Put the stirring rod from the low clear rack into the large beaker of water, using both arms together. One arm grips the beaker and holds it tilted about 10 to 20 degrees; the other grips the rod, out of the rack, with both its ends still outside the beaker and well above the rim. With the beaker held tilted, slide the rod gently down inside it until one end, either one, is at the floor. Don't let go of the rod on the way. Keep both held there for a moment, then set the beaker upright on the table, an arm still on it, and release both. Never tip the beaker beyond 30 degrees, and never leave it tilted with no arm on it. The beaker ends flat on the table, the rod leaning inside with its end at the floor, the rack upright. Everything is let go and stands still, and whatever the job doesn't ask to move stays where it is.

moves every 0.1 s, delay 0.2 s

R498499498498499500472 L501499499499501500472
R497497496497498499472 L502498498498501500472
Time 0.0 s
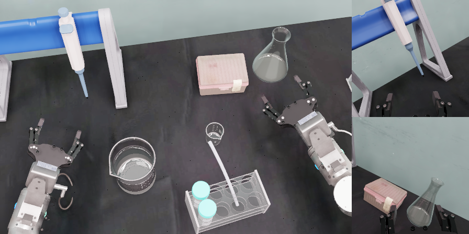C564 R556716372458508590584465542070e614696239 L442722351519506598593532480070e420701208

R494493492494495498481 L504495496495502500481
R492491489491494498500 L505493495493503500500
R490486486489492497500 L507488493491505500500
R487485484487490496500 L509488491489505500500
R487482484487490496500 L510485490488506500500
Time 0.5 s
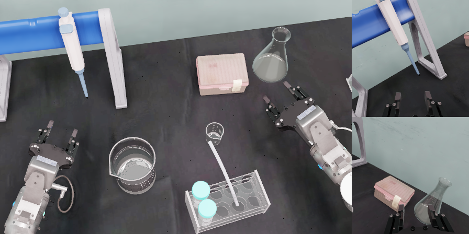C564 R553715368452520585579468552042e618693239 L444721350523515596592529474043e417699207

R487480485488490496500 L511484490488506500500
R487481485488490496500 L510481492488506500500
R487482485487491497500 L511482492488506500500
R485483484487490497500 L510482492489506500500
R485483484487490496500 L510483492489506500500
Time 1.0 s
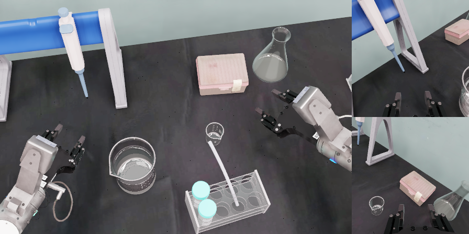C564 R546709359440544567566479572042e624685243 L450716344533537587589519459043e410693207

R486485485487490496500 L509485492488506500500
R486486485487490496500 L510485492488506500500
R487488486487491496500 L511488492488506500500
R487488486487491497500 L511489492488506500500
R486489486487490497500 L510490492488506500500
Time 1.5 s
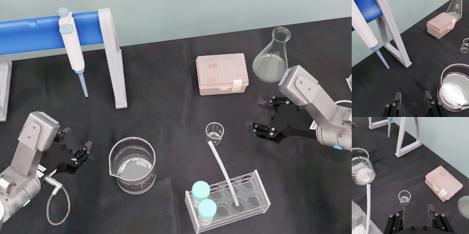C564 R538704348434564539549497587042e624677255 L456710339543557570583505445043e405687215

R486490486487490496500 L509490492488506500500
R491492493493495498500 L505493497493503500500
R492492495494495498500 L503494498494503500500
R492496490491494498500 L506497495492504500500
R491493491492494498500 L505494496493503500500
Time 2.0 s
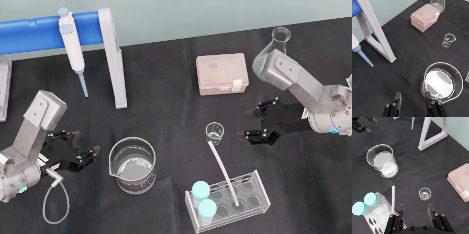C564 R533700341434573516537513592042e621669265 L460708335549567555578493438043e404681223

R495496496496497498500 L503496499496501500500e495487507
R496497497497498498500e500485508 L503497499497501500500e494486506
R496498495495497499500e500483508 L500499498497502501500
R498498496496497498500 L501498498497502500500
R497497496496497498500 L501498498496501500500
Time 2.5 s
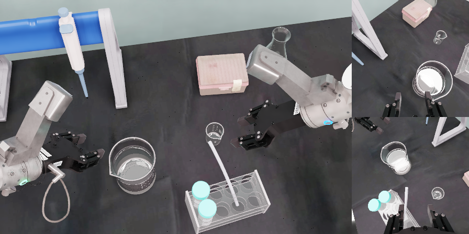C564 R529699337435576504531521593042e618664270 L462706333552571548576488436043e402677227

R496498496497498499500 L501498499
R497498498497498499500 L502498499498501500500
R497498496496498499500e500483506 L502499498497501500500e495487504
R498498498e501485505 Le495488503
R503500502 L497499502
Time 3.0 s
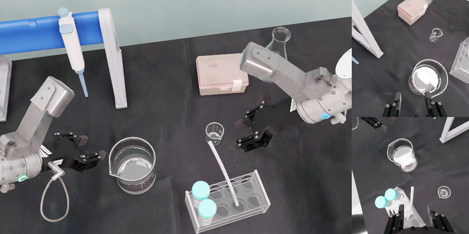C564 R528698335436577496527527593042e617660273 L464705332553573542574484435043e402674230

R502500502
hold
hold
hold
hold
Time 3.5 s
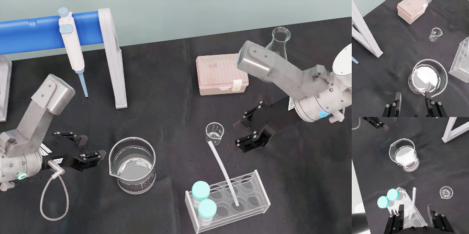C564 R528697335437578495527527592042e617657274 L463705332553574542575484435043e401672230

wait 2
R497506500 L505506502
R493511499 L509512504
R485518497 L516522506
R482519496 L516525508
R484516496e494502503 L514522505e505502507
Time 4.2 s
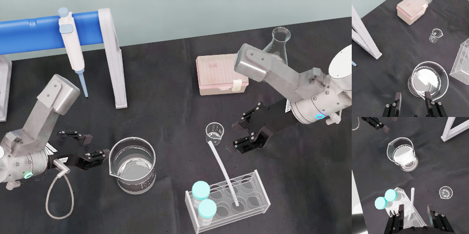C564 R526700335438578496528527592042e616658274 L466708334553574542575484435043e402673232

R488513497e496499503 L510518505e503498506
R491511499 L507515505
R491509499 L507512505
R491509498 L506510503
R493508498 L504509503
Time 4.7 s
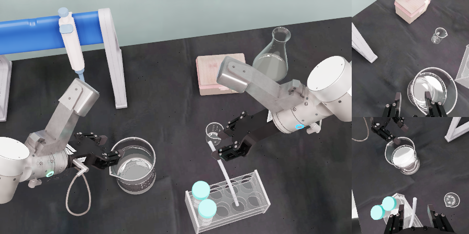C564 R520707334437578496527527592042e614660275 L471717337553574542575483435043e405675235

R495505498 L503506501
R496504498 L503506501
R496504498 L504507501e499495503
R495505498 L504509501e499495503
R494505499 L502507502
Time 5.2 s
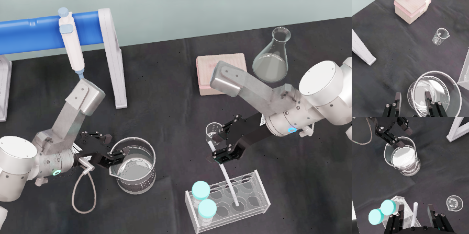C564 R518710334438578496527527592042e612661276 L474720339553574542574483435043e407676237

R495503499e498496503 L501504502
R497502499e500495502 L501501501
hold
hold
hold
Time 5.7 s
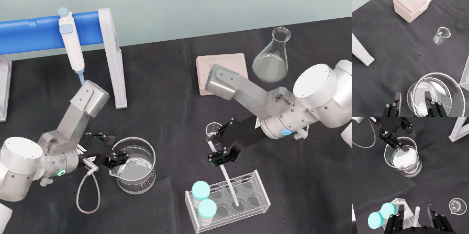C564 R517711333437578495527527592042e612661276 L474722340553574542575483436043e407675237

hold
R500500500499500500460 L500500500500501500460
R500500500499500500460 L500500500500501500460
R499499499500500500471 L500500500500500500470
R499499498500500500490 L500500500500500500490
R500500499499500501495 L500500500500500500495
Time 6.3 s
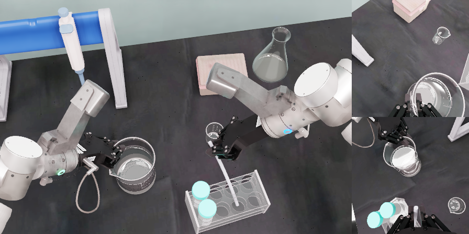C564 R517711334437578495527528592008e612661276 L474722339553574541574483435008e407675238

R501500500499500500495 L500500500500500500495
R500500500500500500495 L500500500500500500495
hold
hold
hold
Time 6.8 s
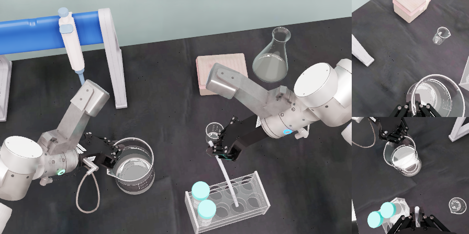C564 R517711333437578495527528592006e611660276 L474722340553574541574483435006e407675238

hold
R499498501
R498495503
R495485508
R492478512
R490471516
R489468518
R492475515
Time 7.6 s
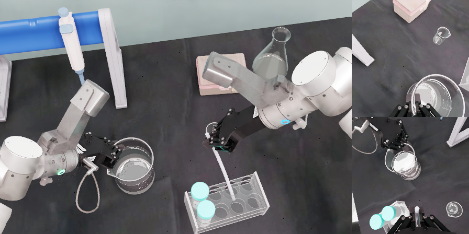C564 R514704337437577494527529592006e608657279 L474722340553574541574483435006e407674238

R493475513501500501495 Le496494500
R493471512501501501495 Le496493500
R494474511e495481506
R497471505504502505495e507487499 L500500499501500501495
R503467503506503507495 L501499499
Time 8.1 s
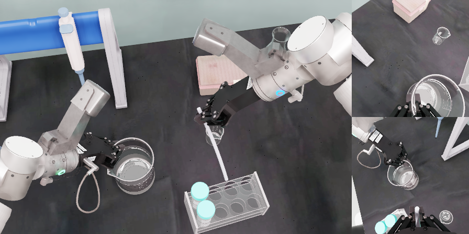C564 R510692342436576495527529592006e604651283 L474722340553574541574483435006e406673238

R505467501505503507495 L501499499502500501495
R504468498506504509495 L501498498502500502495
R505466494507505512495 L502497497503500503495
R506477495505503509495 L502498498502500502495
R504486494505504509495 L503497498503500502495e495493499
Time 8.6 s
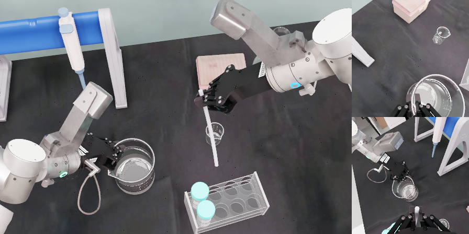C564 R510676343426567505528524593006e610650280 L475721339551574543574487435006e406673237

R501488492507505513495 L504496497504500504495e495493499
R502489489508505515495e526519472 L505496495505500505495
R502494488508506514495e525516471 L505496495505500505495
R502495488508506514495 L505496495505501504495
R501495487508506514495 L506496494504501504495
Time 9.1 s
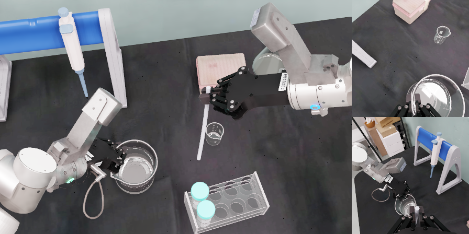C564 R511666339412544521532519593006e622659269 L476720338545575549576497435006e405673236

R502497488507506513495 L505496495504500504495
R501497489506504512495 L505497495504500504495
R501499492504503508495 L505498497503500502495e497492501
R501499494503503507495 L504498497502500501495e496491502
R501496494504503508495 L503498497501501502495
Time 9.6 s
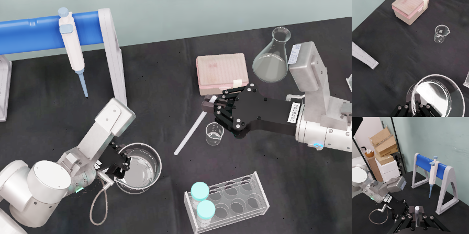C564 R511663335407521531535516592006e629665258 L478719336540575553575506435006e404673235

R501498494504503508495 L503498498501501502495
R501499495503502505495 L502498499
R501500496502502504495 L502498499502500501495
R501497497503503504495 L503498499
R500500497501501502495 L503499499
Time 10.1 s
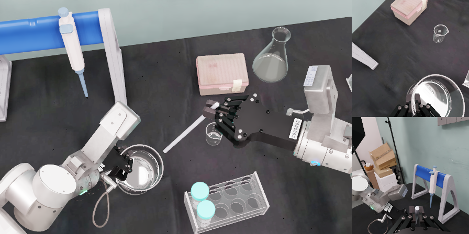C564 R512661332407508536537515592006e632668253 L478718335538575554575509434006e404671236

L502499499e498494502
L502499499e498493502
hold
hold
hold
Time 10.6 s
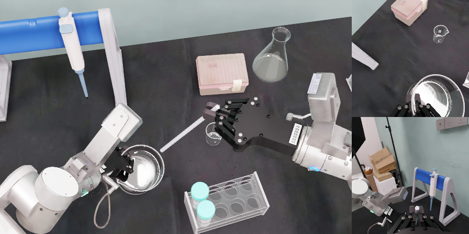C564 R512660331407504538538515591006e632668252 L479718335538574555575510435006e403670236

R498505501
R495510501
R488522499
R484531498
R482536498
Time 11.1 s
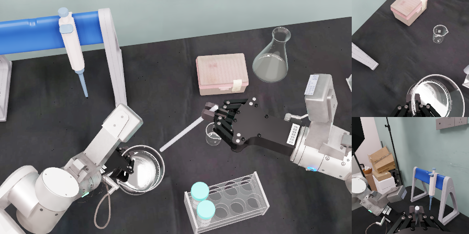C564 R511663332408504538538514591006e631669252 L479718335538574555575510435006e403670236

R482536498
R488524498
R488522498
R487524500
R484529498
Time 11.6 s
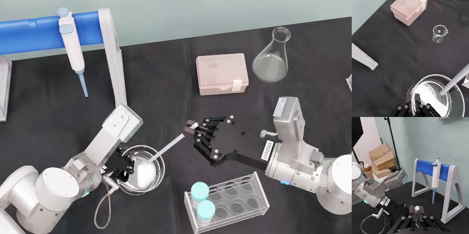C564 R504677331408505538538515591006e626676253 L479718335538574555575510435006e403670236

R486526498
R486525498
R486525499
R487524498
R488521498
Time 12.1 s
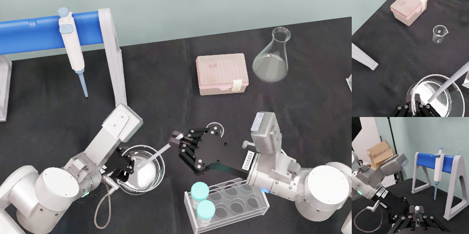C564 R497690331408505538538515591006e621682254 L479718335538574555575510435006e403670236

R491516499
R492513499
R493511499
R493511498
R494509498
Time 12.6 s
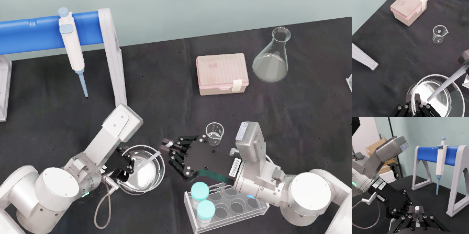C564 R493698331408505538538515591006e617685255 L479718335538574555575510435006e403670236

R495508497
R496505497
R496505498
R495506498
R495506498
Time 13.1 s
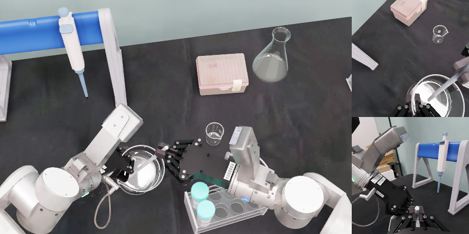C564 R492701331408505538538515591006e615687255 L479718335538574555575510435006e403670236

R497504498
R498502498
R498501498
R498501498
R498501498
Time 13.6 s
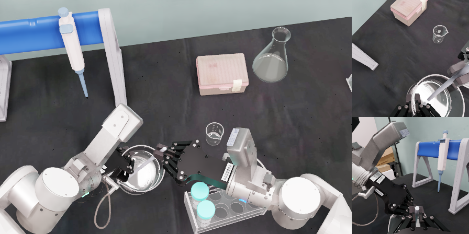C564 R491702331408505538538515591006e614687255 L479718335538574555575510435006e403670236

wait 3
R499501500
R499502500
R498503500
R498504500
R498504500
R498504500
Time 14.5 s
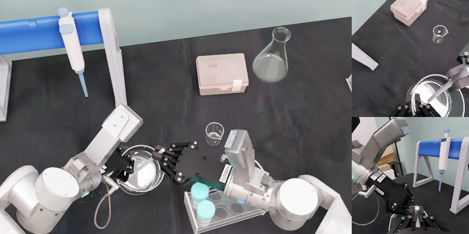C564 R490703330408505538538515591006e614688255 L479718335538574555575510435006e403670236

R498503500
R498503499
R498504500
R498505500
R499506500
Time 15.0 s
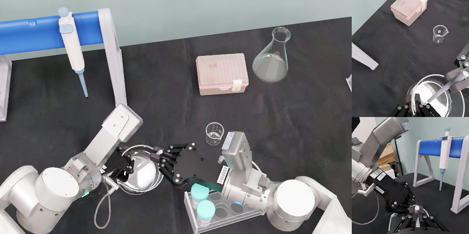C564 R489704330408504538538515591006e613689255 L479718335538574555575510435006e403670236

R500500500
R500500500500500500495
hold
hold
hold
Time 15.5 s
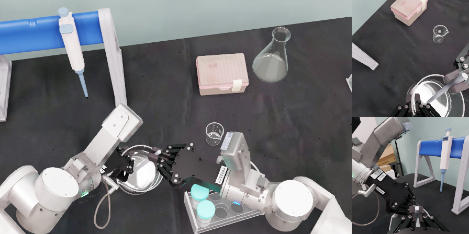C564 R489704330407503538538515591006e612689255 L479718335538574555575510435006e403670236

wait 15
R500501502499499500495 L499501501499500499495
R499502505497499499495 L498502502498500498495
R498503509495498499495 L496503504496500496495
R498503512493496499495 L494505506494500494495
R498504514492496498495 L493506507493500493495
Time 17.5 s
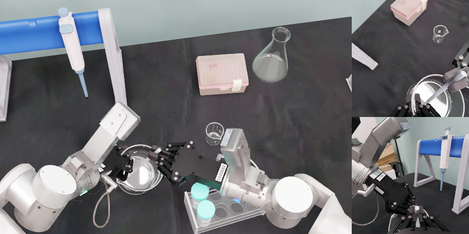C564 R488705331407505536537517591006e611689256 L478718335540575554575507434006e403669236

R497504513493497498495 L493506506494500494495
R497503510495498499495 L494505505495499495495
R498503509496498499495 L494505504496499496495
R498502508496498499495 L495505504496500496495e500494504
R498502508496498499495 L496505503496500497495e500494504
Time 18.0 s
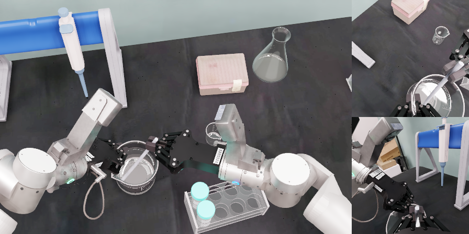C564 R487707337405511530532528591006e607687261 L476721338548574546575492434006e403668237

R498502506496498499495 L496504502497500498495
R499502505497498499495 L496504502497500498495
R499502505497498499495 L496505502497500497495
R499501504 L496504502
L497503501
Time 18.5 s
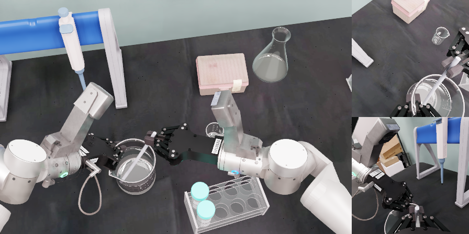C564 R486708340404514526529533590006e605686264 L475722339552574542574485434006e403667239

L497503500
L497503499
L497503499
L498503499
L498502499
L498502499
L498502499
L498502500
L498502500
L498502500
L499502500
L499502500
L499502500
L499502500
R500500500500500500540 L499502499499500500533
R500500500500500500540 L499502499499500500533
R500499500500500501536 L501500499500500500526
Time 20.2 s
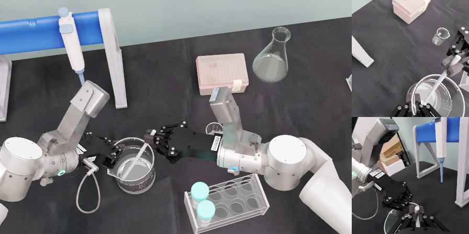C564 R486709340404515525529534590009e604686265 L474722340553574542574484435009e403667239

R500499500501500501517 L503498500501500500508
R500499501501500500505 L503498500
L502498500
L502498500
hold
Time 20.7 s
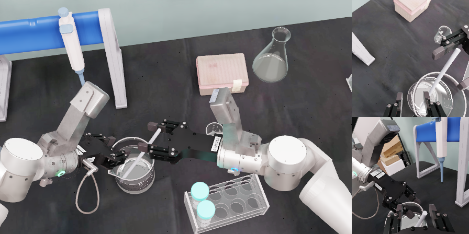C564 R486709340404515525529533590049e604686265 L474723340553574542574484435038e403666238

R504499499 L498495498
R508498497 L495491496
R517496495 L488482493
R523494494 L485474491
R517496497 L489481495
R513494497 L490484496
R511490495 L490484493
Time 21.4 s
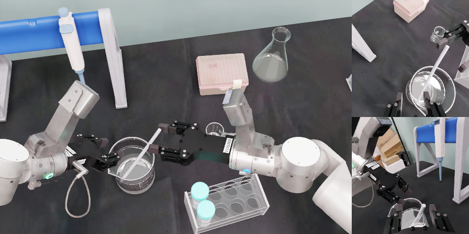C564 R492707339404515525529533590049e609684263 L470716336553574542574484435038e400664235

R513489497 L488481495
R511492498 L491485496
R509494498 L493488497
R506496498 L496492498
R507494498 L494489497
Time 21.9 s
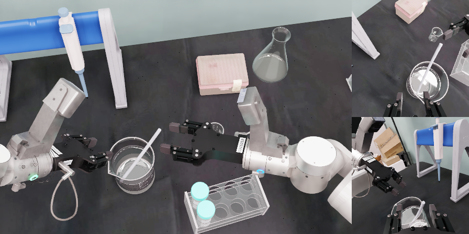C564 R497703337404515525529533590049e614682261 L466709333553574542574484435038e397660232

R510491498 L491485494e493487494
R508493499 L492488497e495488495
R504497499 L496496500
hold
hold
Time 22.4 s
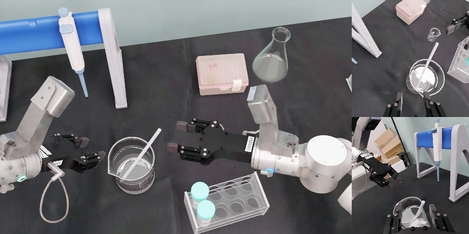C564 R500700336404515525529533590049e617681260 L464705331553574542574484435038e395657229

hold
hold
hold
hold
hold
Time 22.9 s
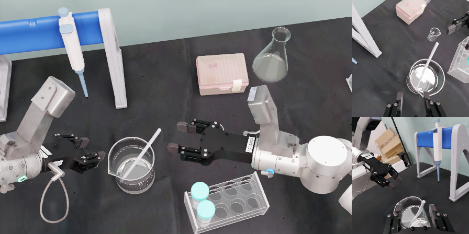C564 R500700336404515525529533590049e617681259 L464705331553574542574484435038e395657229

hold
hold
hold
hold
hold
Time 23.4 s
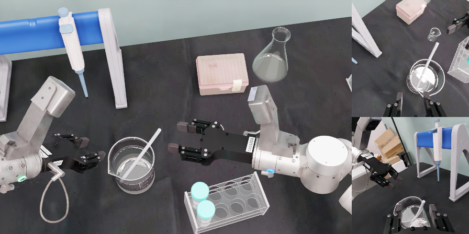C564 R500700336404515525529533590049e617681259 L464704331553574542574484435038e395657229

hold
hold
hold
hold
hold
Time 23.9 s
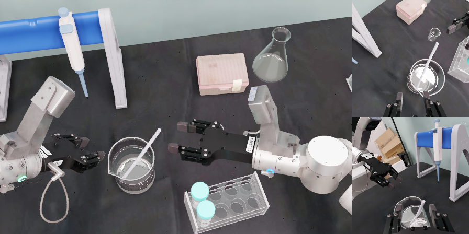C564 R500700336404515525529533590049e617681259 L464704331553574542574484435038e395657229

done
